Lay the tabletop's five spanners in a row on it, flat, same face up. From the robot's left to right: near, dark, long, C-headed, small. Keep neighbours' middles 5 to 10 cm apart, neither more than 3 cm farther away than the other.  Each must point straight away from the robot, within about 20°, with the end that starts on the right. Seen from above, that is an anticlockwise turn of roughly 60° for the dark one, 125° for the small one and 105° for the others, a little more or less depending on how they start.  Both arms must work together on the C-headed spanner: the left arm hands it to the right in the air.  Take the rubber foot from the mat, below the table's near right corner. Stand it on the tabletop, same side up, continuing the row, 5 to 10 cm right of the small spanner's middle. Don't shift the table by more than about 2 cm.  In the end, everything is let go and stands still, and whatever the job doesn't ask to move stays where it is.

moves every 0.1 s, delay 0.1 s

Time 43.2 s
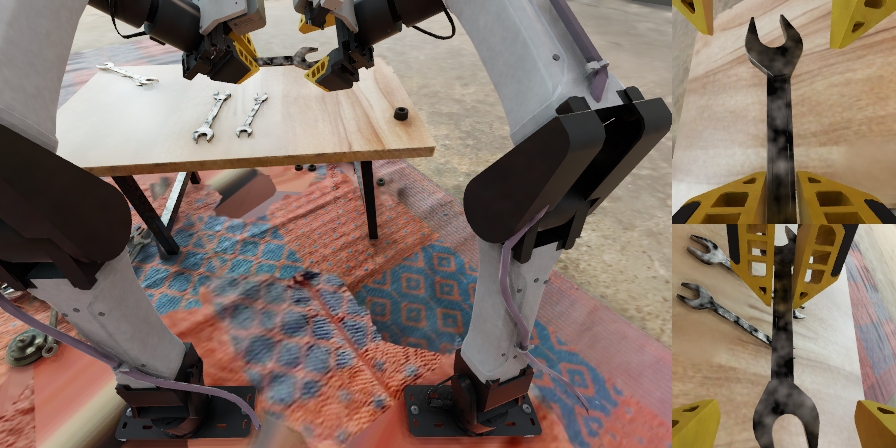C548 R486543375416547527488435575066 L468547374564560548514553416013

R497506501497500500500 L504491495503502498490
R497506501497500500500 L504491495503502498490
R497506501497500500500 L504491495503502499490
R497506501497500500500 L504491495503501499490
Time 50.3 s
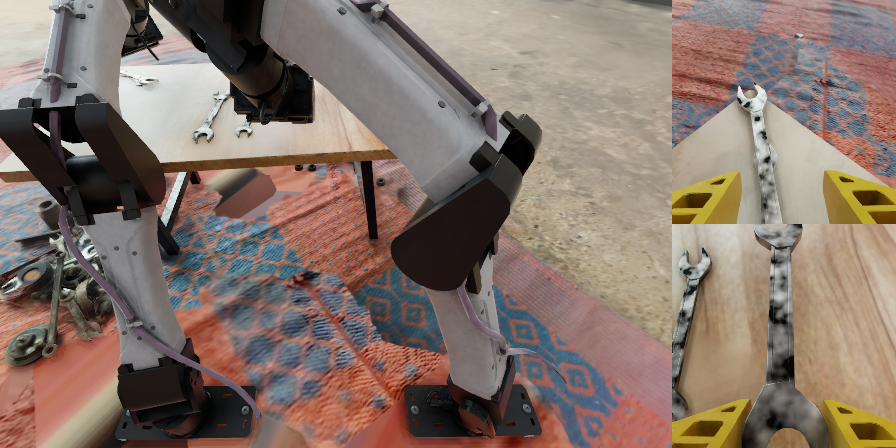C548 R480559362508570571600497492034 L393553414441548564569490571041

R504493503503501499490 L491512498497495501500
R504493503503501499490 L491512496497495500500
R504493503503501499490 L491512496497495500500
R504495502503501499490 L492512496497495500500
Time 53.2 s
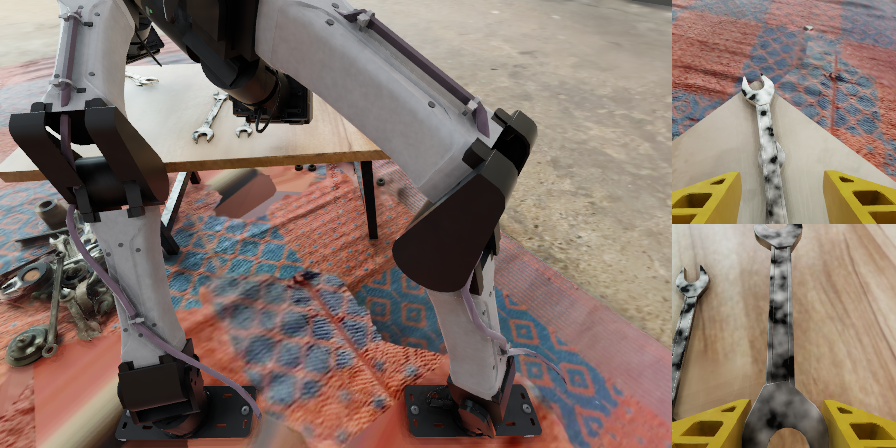C548 R479562365513564576599493489034 L390560415438552559566493575041

R504499496503501502490 L482533494491491500500
R505497495502501503490 L484527495492492500500
R505494494502501503490 L485523495494493500500
R504493495502501503490 L485520495496493501500
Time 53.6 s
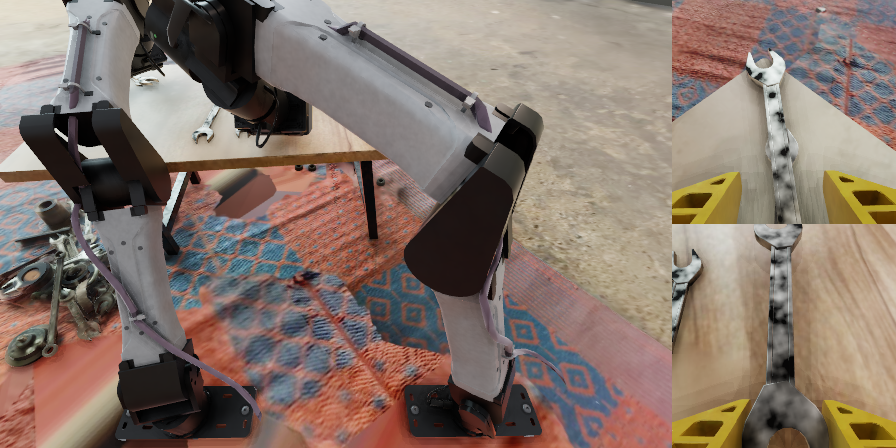C548 R479564365514564576599492488034 L389566415438556555565496576041

R503493496502501503518 L485519494497494501477
R502493496502501503518 L486520489496494501478
R501486495501500503516 L488518486496496500487
R500483494499499503500 L490519487495497499500
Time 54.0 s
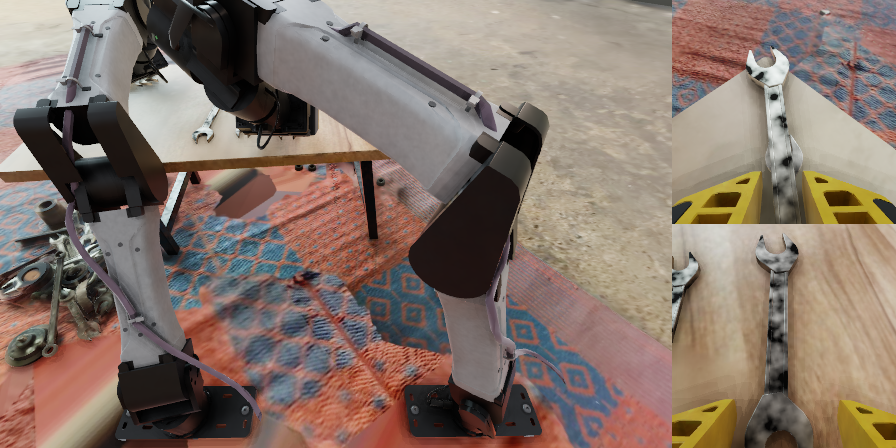C548 R480564365515563577599492488050 L388567416436554555563495577018

R497470494500499506500 L490520487493498499482
R492465497502498508500 L489521488493498499483
R489476499502495507500 L489521489493497499489
R489487499500493504500 L489522490492497500489
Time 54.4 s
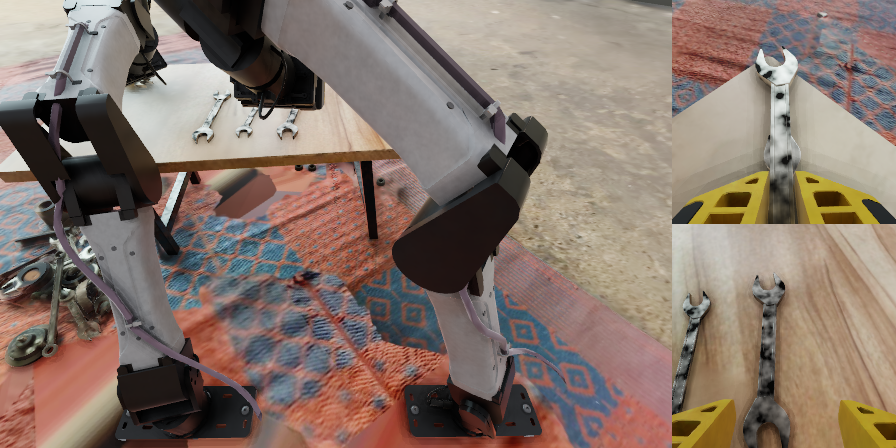C548 R481551364510560580599499488050 L388567416437554557564494577011

R491498498496489498512 L491512491492497500489
R493502498493486494512 L492503491493498500490
R496507500494481491506 L493484494499499502490
R498507502497478492500 L494466499507500505490
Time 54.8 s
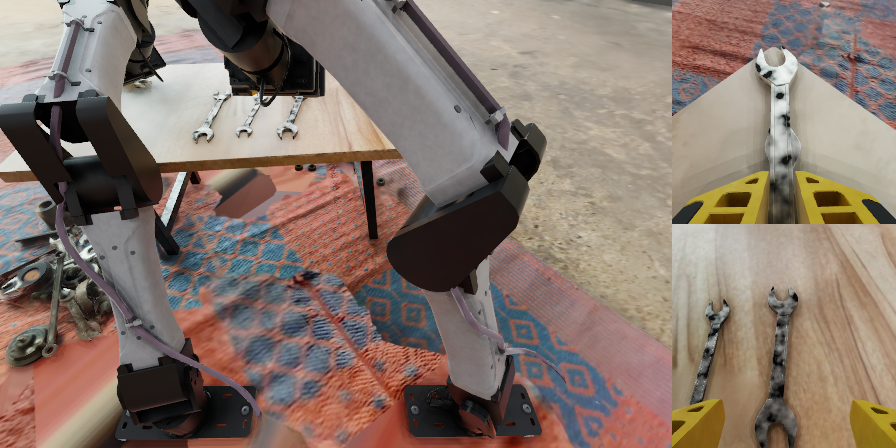C548 R479548364503559580600497498062 L389566414439557556565495576011

R507506501499474490500 L501460494505505507490
R514499498502472490500 L508461490501509507490
R514496498504467489500 L522465482499518509490
R512500498504463487500 L533462475501525510490
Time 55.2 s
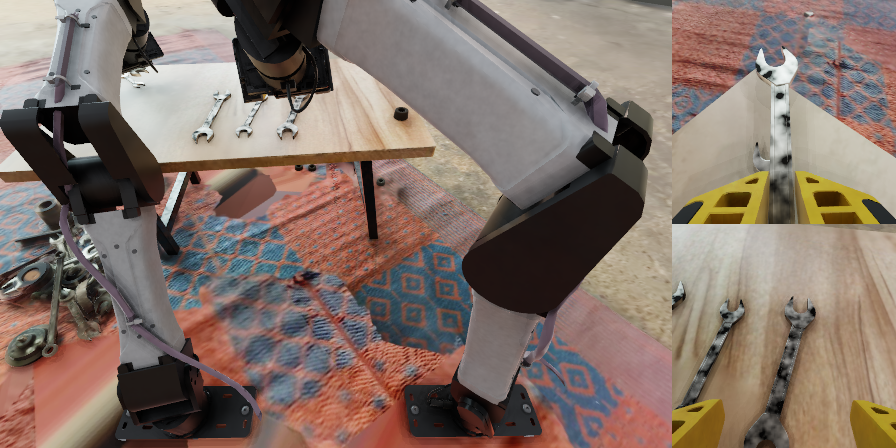C548 R482548367488554583597490520062 L391560415443553563572496569011

R508505499504460486500 L547467462502535514490
R504507498505457486500 L559471458504542518490
R501506497506456486500 L570480454504550522490
R499505495507454487500 L577487454504556524490
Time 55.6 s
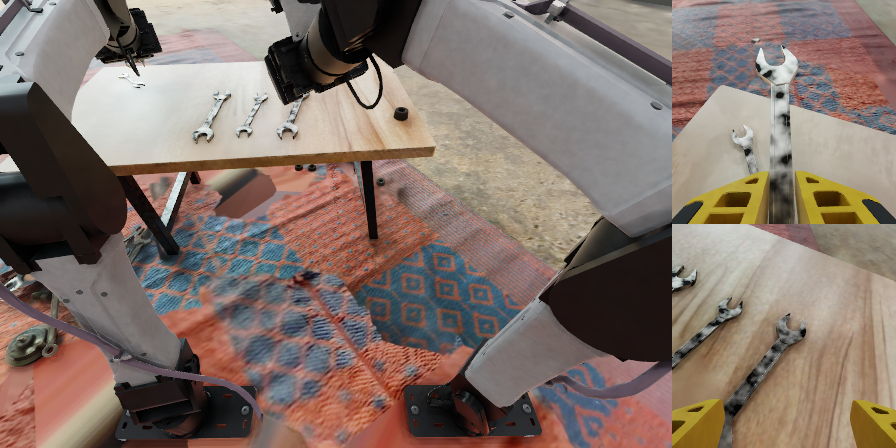C548 R489548370469551580584476548062 L407549403465540585593504536011

R498502494508453489500 L582492455504560525490
R497501493508453490500 L584493456506562526490
R496499492509452491500 L584492455508563526490
R495498491509452492500 L584491452510564526490
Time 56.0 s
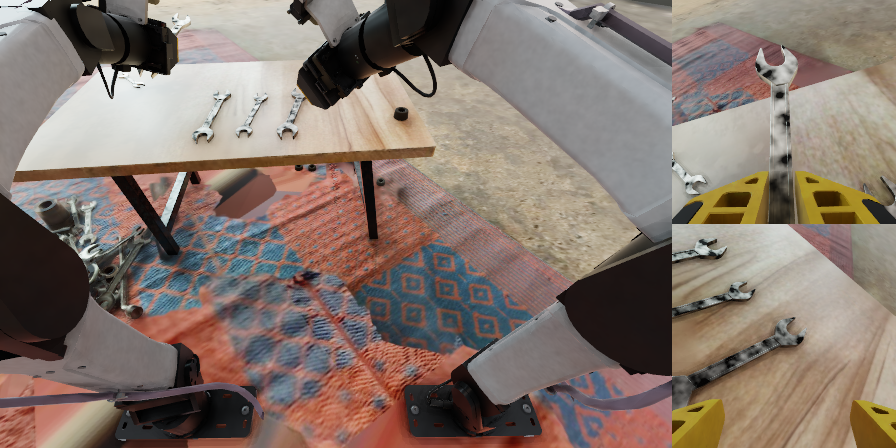C548 R494548373448550569558461572062 L432545390514532594594525477011

R494496491509453494500 L581491451510563524490
R493493494510454496500 L579490451512562523490
R494492494510457498500 L570481457516557520490
R494489495511460499500 L563477464519553518490
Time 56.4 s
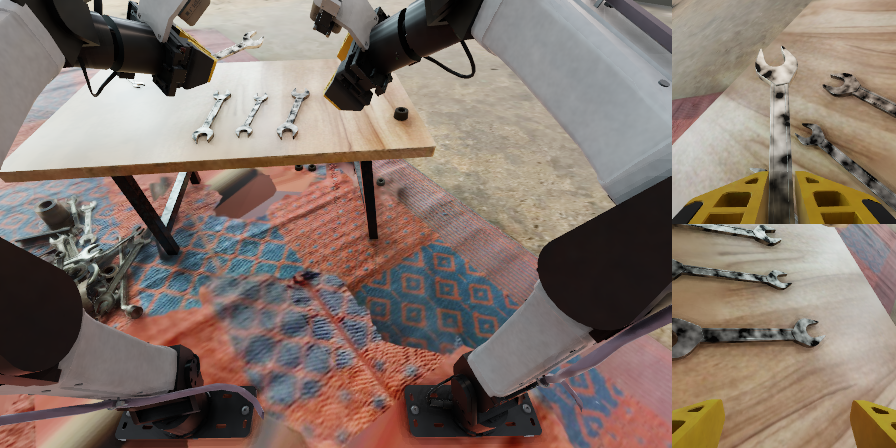C548 R497550373432555548523454586062 L456544374560539570557541429011

R494488495510465501500 L549484473517543514490
R495487496510469502500 L538489480516535511490
R494488497509474503500 L525492488513524508490
R494489498508479504500 L517493492511517505490
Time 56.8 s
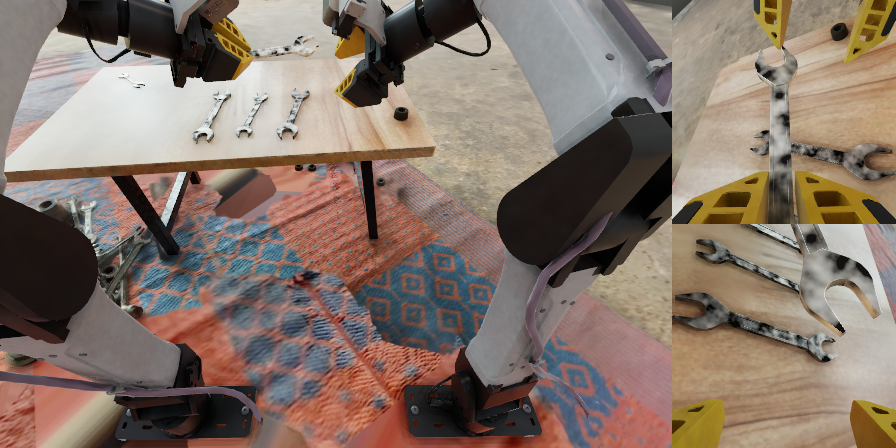C548 R498549373424557531497448585062 L470540366578541546521553418011

R487490496506484505500 L507500498506509504490
R481490495504488506500 L501507501501503503490
R473491492501491507500 L498512504497500502490
R467491490499492507500 L496514505495498502490
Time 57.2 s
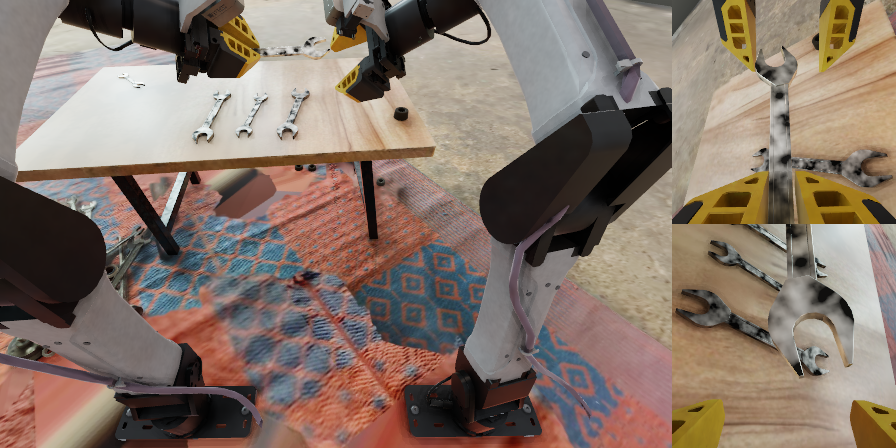C548 R496547373421554529489441580062 L471540365580542544513558420011

R467494489497494506500 L496514505495498502490
R472496490495496505500 L497512505496498502490
R482498493495498505500 L497510504496499501490
R488500495494498504500 L498510503496499501490
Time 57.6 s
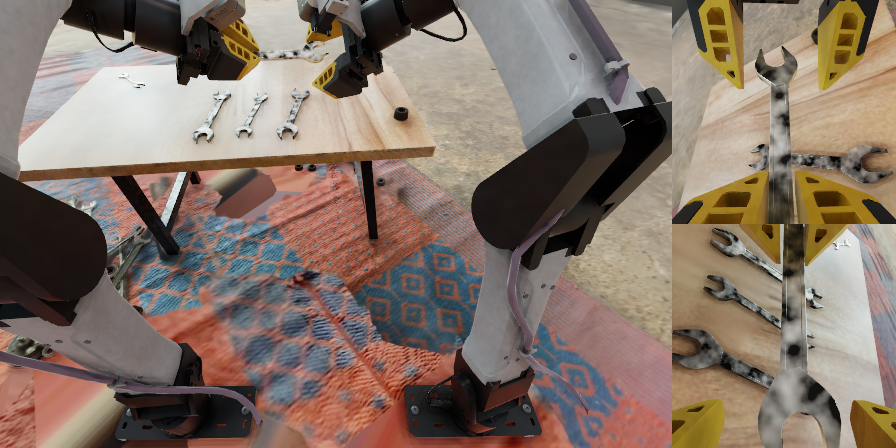C548 R488545372419552527487439578062 L471541365579543544513557419011

R493501495494498504500 L498509503497499501490
R494501493494497504500 L498507503
R493501493494497504500 L498507502
R493500493495497504500 L498507502
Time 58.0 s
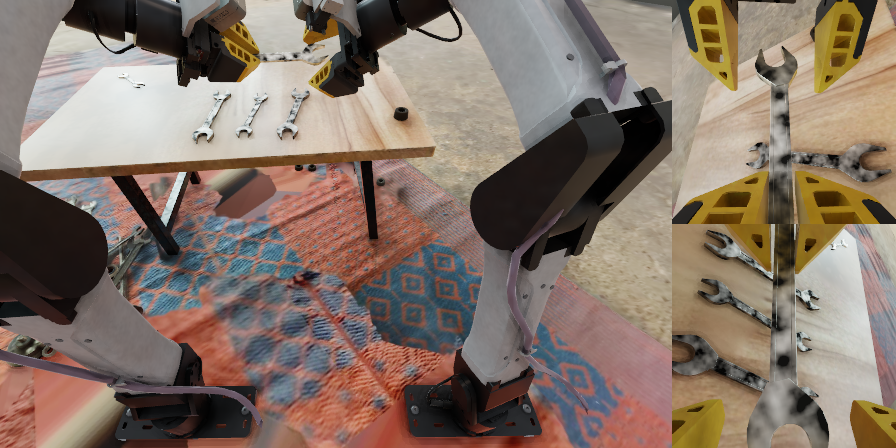C548 R487545372419552528488439578062 L471542366579544543513557419011

R493501493495497503500 L499507502
R494501493495497503500 L499507502
R494500492495496504500 L498507502
R494500492495496504500 L498507502
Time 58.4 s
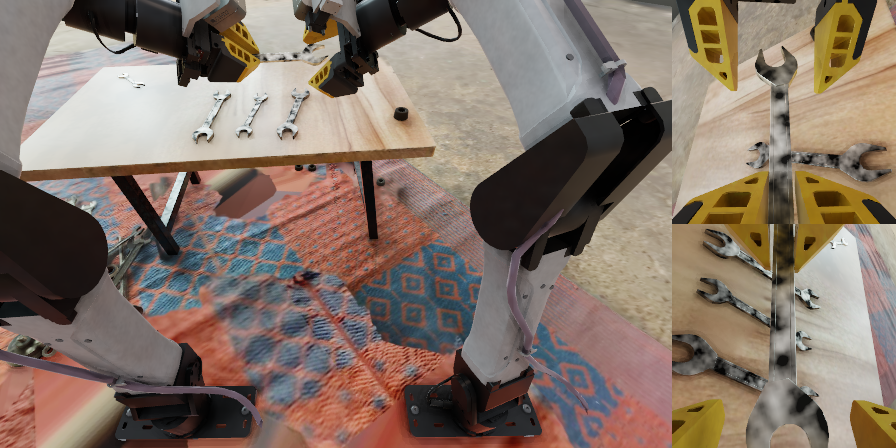C548 R487545372419552528488439578062 L471542366579544543513557419011

R494500492495496504500 L499507502
R493500492495496504500 L499506502
R493500492495496504500 L499506502
R494500492495496504500 L499506502
R494500492495496504500 L499507502
R493500492495496504460 L498506502
R493500492495496504460 L498506502
R492500492495496504460 L497506502
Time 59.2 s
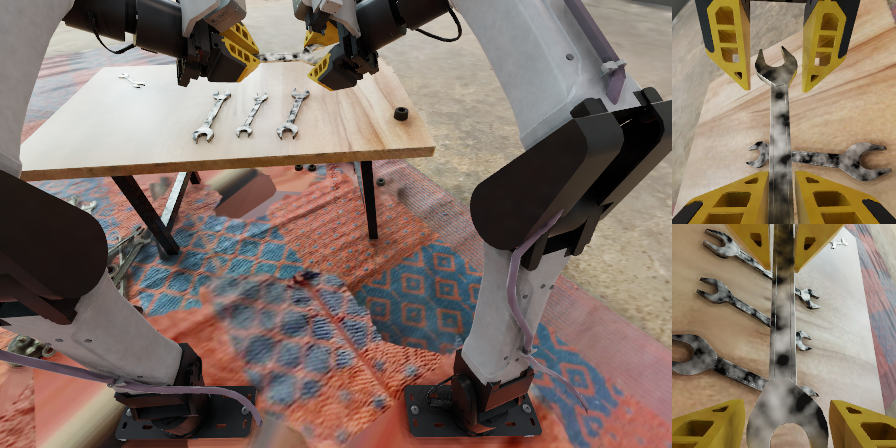C548 R487545372419552528488439578030 L471542366579544544513556419011

R492500492494496504471 L497506502
R491500492494496504471 L497506501
R491500492495496504471 L496506501
R490500492495496504490 L496506501498500500531
R490500491494496504490 L496506501498500500531
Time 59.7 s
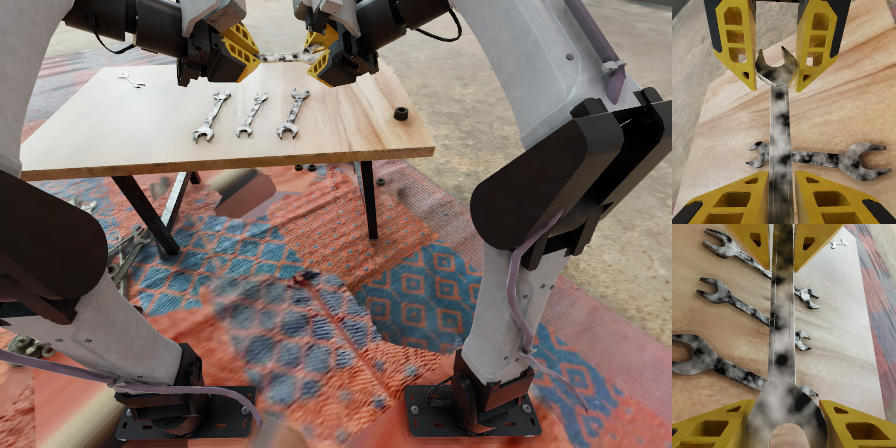C548 R487545372419552528488439578030 L471542366579544543513557419020

R494500493495497504490 L497502499498500500521
R500500496496497503490 L496499498
R507501498496498503490 L494491496
R512500499497499504490 L492486494500500499500
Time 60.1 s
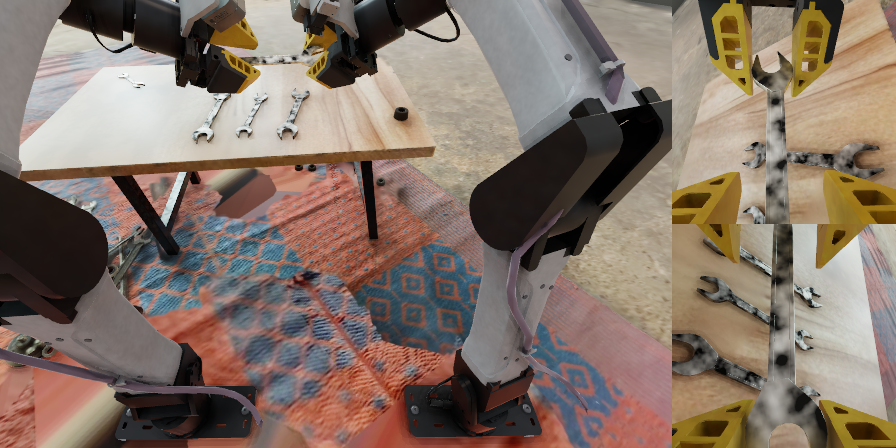C548 R487546372420554528487440579030 L471541364579545542512555418041

R515500500496505506490 L489483494
R514499497494511507490 L487482494501498499500
R510491488491521511490 L484488501501493497500
R507485482489530514490 L480493506500488496500
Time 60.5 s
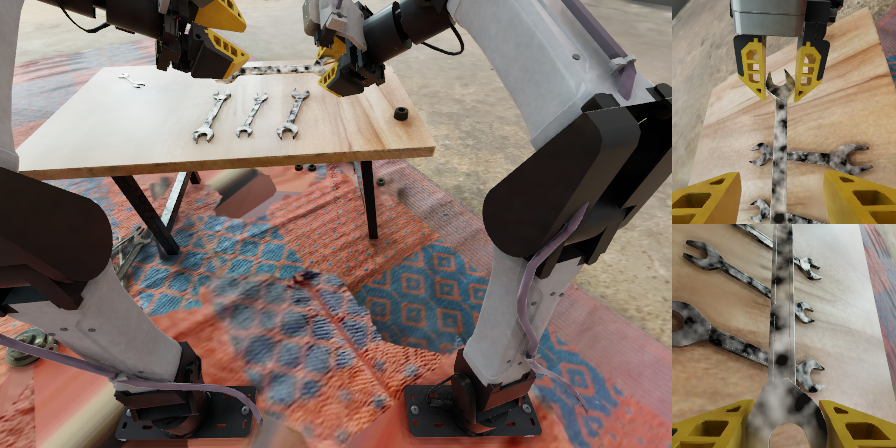C548 R492550376424553538498440580030 L468534362578543545514558420041

R505487477483541518490 L472503512496479492500
R501493475477548521490 L466509514492472489500
R502500480474555523490 L455515519488461484500
R507503487473560524490 L446521526485453480500
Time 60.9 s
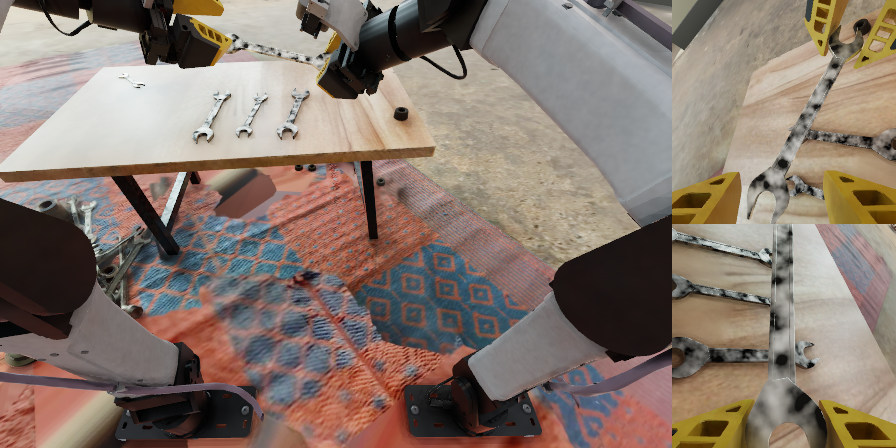C548 R492547368439549562540452578030 L459532369569533564534563430041

R512504491475564524490 L435528533481445475500
R516504492477567524490 L426533539481438471500
R516497494483566524490 L418535543482434470500
R513490499489565524490 L413535542484430470500
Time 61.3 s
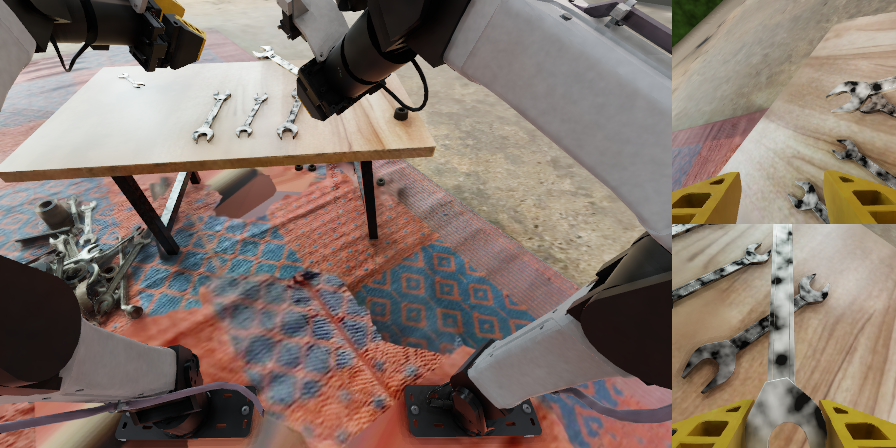C548 R493552361474563573584477549030 L442536381536529589577545455041

R511494501492556522490 L411533542487429471500
R507497502496548521490 L409537545488428472500
R503497502499536519490 L410533543490429474500
R500496501501526516490 L413524535494430478500
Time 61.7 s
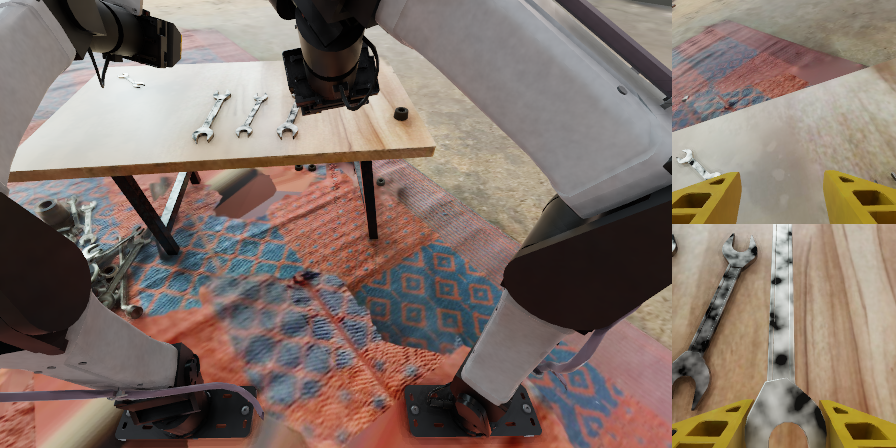C548 R497554360504570572599490504030 L418547397484542590598519508041

R499495502502516512490 L422517526498436483500
R498496501502509508490 L431515520501442486500
R497501500499505504490 L444516513503452490500
R496506499497502502490 L454516510504460493500
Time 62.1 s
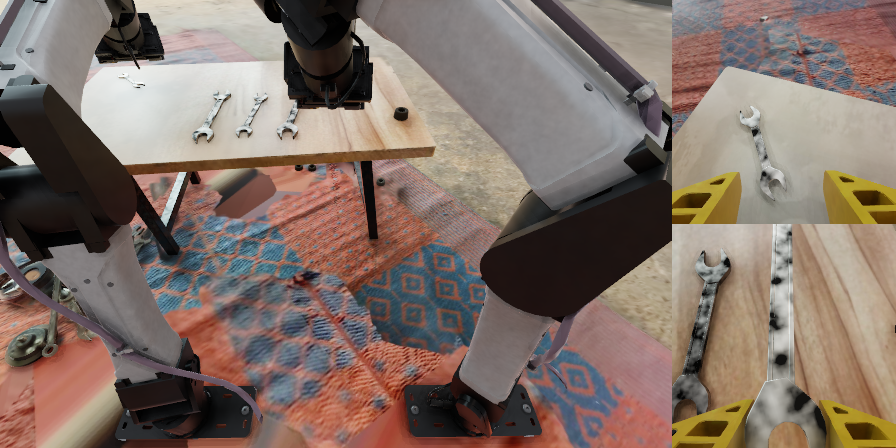C548 R497553360508569572600498491030 L399555407449554567582506557041

R494510498496501501490 L465513503503471496500
R493513497495500500490 L473509501504478499500
R493512497495499500490 L486499500505488499500
R493511498496499500490 L494490501506495500500
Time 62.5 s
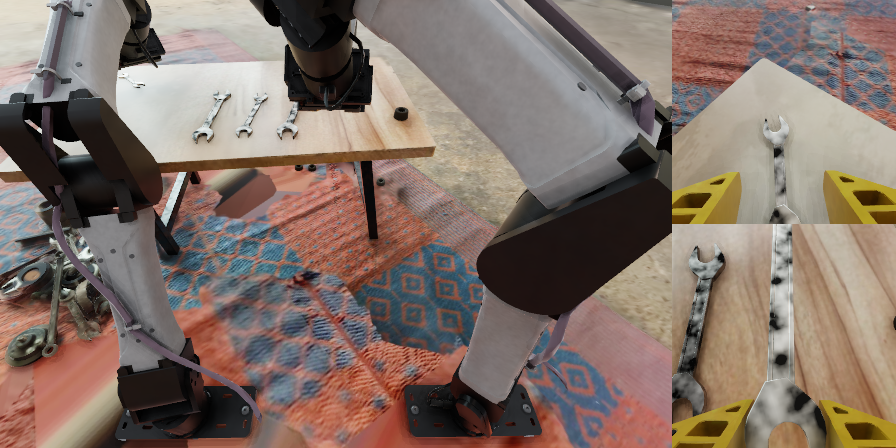C548 R497554360509570571600497491030 L394558410440555558570501572041

R494510498496499500490 L495492500504497500500
R494509498496499500490 L495498499502497500500
R494509498496499500490 L494499498501497500500
R494509498496499500490 L494501498500496500500
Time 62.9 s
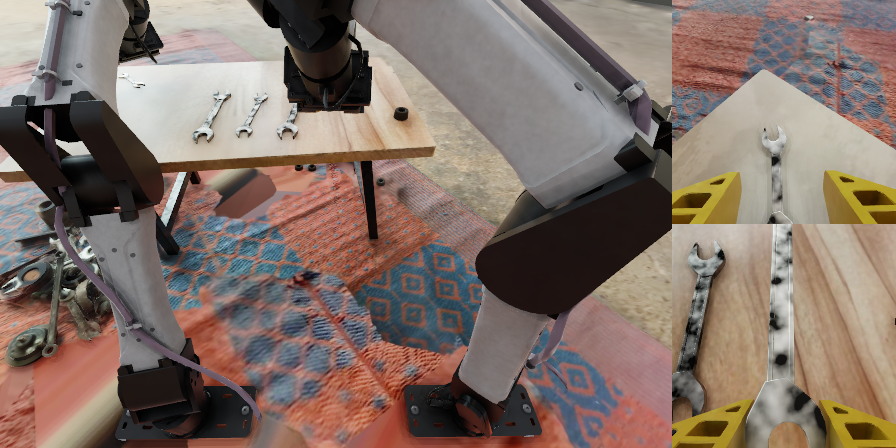C548 R497555360509571570600497491030 L394556410440554560570499571041

R494508499497499501490 L494501498500496500500
R494508499497499501490 L493502498500496501500
R495507499 L492508499499496500500
R495507499 L492510499498496500500
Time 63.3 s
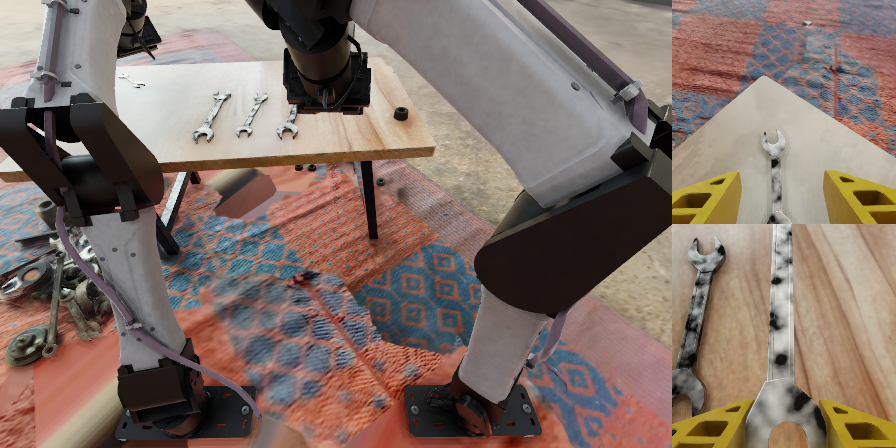C548 R497555359508571570600497491030 L394553410440552561570497571041

R495507499 L493511499498496500500
R495506499 L493510499498496500500
R495506499 L493511498497496500500
R496506499 L493511498497496500500
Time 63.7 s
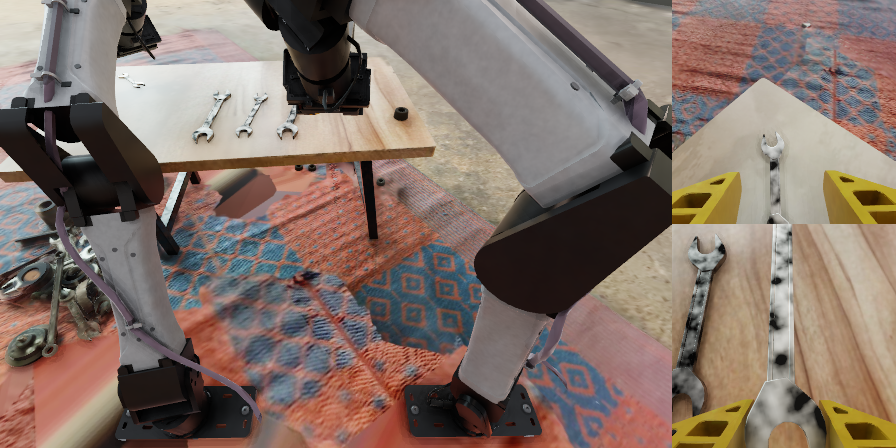C548 R497555359508571569600497491030 L394553410440552561570497571041

R496506500 L493511498497496500500
R496506499 L493511498498496500500
R496506499 L493511498498496500500
R496506500 L493511498497496500500
R496506500 L493507496498496500500
R496506500 L493505496498496500500
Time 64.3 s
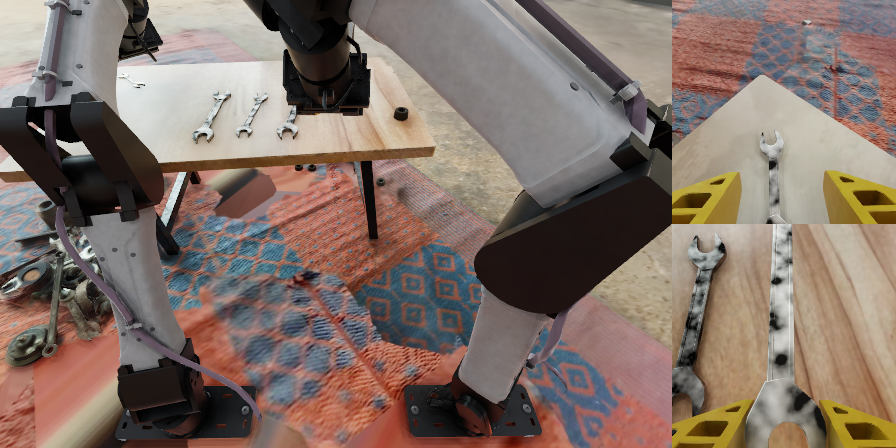C548 R497556359508572569600497491030 L394555411440553560570497571041

R496505499 L493505497499496500500
R496505500 L493504498499496501500
R496505500 L493506499499496501500
R496505500 L492506498499496501500
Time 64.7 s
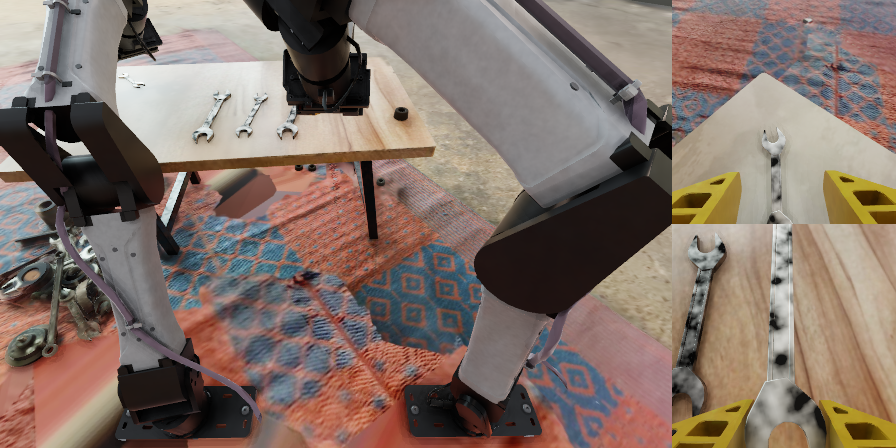C548 R497556359508572569600497491030 L394554410440553560570498571041

R496505500 L492506498499496501500
R496505500 L492508497498496500500
R496505500 L493509497498496500500
R497503499 L493508497498496500500
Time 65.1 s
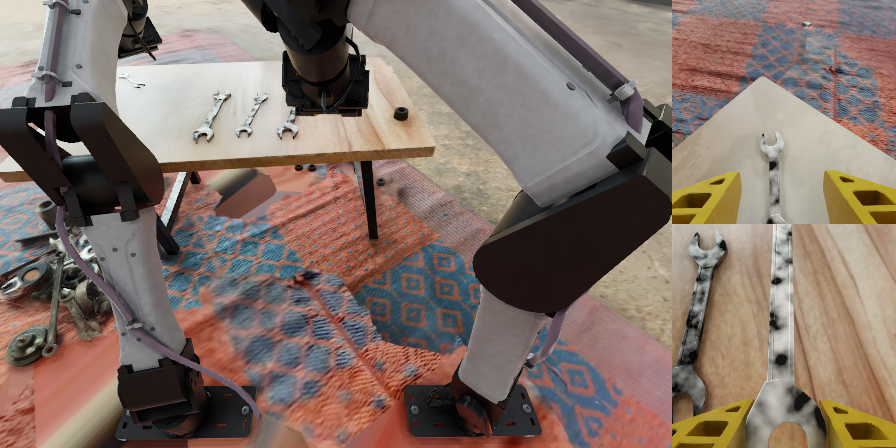C548 R496556359508572569600497492030 L394554411440552561570497571041

R498502499 L493509497498496500500
L493508497498496500500
L493509497498496500500
L493508497498496500500
R500503500500501499490 L488519497495494500500
R501505501501501498490 L484529497492492499500
